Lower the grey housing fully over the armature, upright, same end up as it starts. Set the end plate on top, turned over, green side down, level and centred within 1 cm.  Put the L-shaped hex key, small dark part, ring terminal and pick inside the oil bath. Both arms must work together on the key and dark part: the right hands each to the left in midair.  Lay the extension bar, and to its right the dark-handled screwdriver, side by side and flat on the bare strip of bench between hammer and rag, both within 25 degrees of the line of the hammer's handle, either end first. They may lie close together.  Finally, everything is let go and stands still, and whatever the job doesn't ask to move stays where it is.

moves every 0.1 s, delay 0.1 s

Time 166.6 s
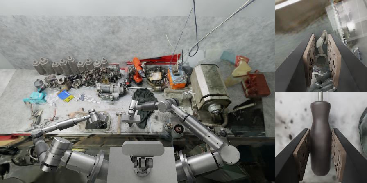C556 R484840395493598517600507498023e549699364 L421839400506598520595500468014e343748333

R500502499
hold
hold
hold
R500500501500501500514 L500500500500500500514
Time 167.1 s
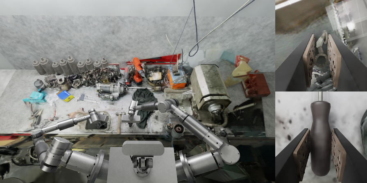C556 R484840395493598517600507498023e549700363 L421839400506598520595500468014e343748333

R500500501500501500510 L500500500500500500514
L500500500500500500506
hold
hold
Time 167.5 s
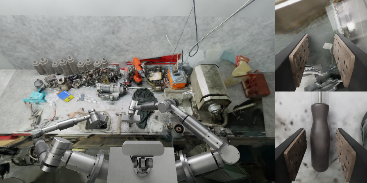C556 R484840395493598517600507498034e549700363 L421839400506598520595500468028e343748333

hold
hold
R500488500 L500488500
R500477499 L500476499
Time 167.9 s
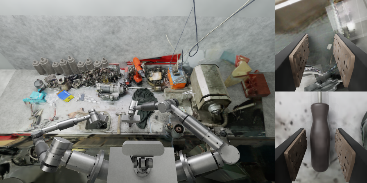C556 R485840395494598517600507498033e549698364 L421839400506598520595500468028e343747333

R501460502500499500500 L501461501500501500500
R503447503500498500500 L502450503500502500500
R514456506500490498527 L513464513500514500522
R525467509500483496527 L522481521499525500522e513495525
